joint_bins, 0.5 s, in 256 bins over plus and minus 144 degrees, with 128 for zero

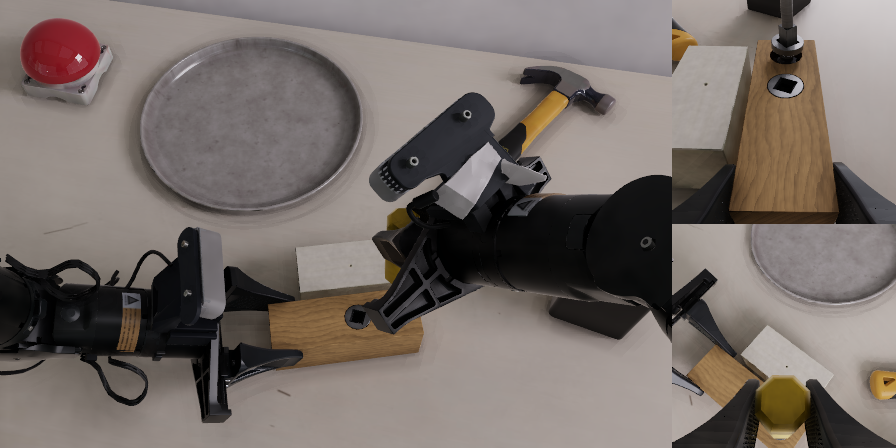R joints 18 94 -64 39 35 -57, 351 -54 189, 37 56 -74, 83 -56 -2, 24. L joints -19 122 -39 60 -55 -15, 312 41 43, 30 -83 -48, -94 -35 1, 48. Camera 92 -52 632, 50 9 -86, 19 -98 0

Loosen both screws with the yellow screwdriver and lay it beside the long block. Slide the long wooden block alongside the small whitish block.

140 126 130 86 120 188 0 128 128 128 128 128 128 13
